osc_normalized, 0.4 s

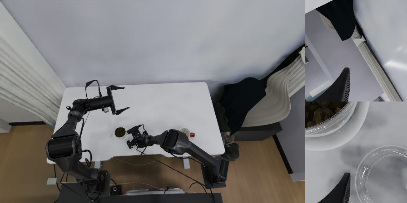R 261 112 24, 36 20 -91, 46 -89 -1, 99. L 365 147 404, 35 -89 -28, 86 19 48, 99. Camera -108 31 1160, 50 -3 -86, -6 -100 1

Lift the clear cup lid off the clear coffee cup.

[-0.001, 0.000, 0.001, 0.000, 0.002, 0.009, -0.57, 0.000, 0.000, 0.000, 0.000, 0.000, 0.000, -0.99]
